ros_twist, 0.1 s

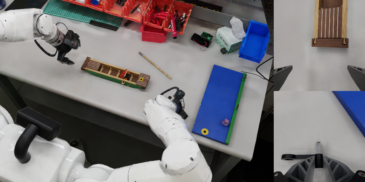R 514 -262 27, 62 -6 -78, -21 -97 -9, 12. L 505 264 86, 33 -17 -93, -94 -17 -30, 81. Camera -101 -397 1181, 45 24 -86, 48 -88 0

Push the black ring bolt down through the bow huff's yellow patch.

right_twist: {linear: {x: 0.010, y: 0.037, z: 0.041}, angular: {x: -0.41, y: 0.03, z: 0.53}}
right_gripper: {position: 0.000}
left_twist: {linear: {x: 0.000, y: 0.000, z: 0.000}, angular: {x: 0.00, y: 0.00, z: 0.00}}
left_gripper: {position: 0.081}
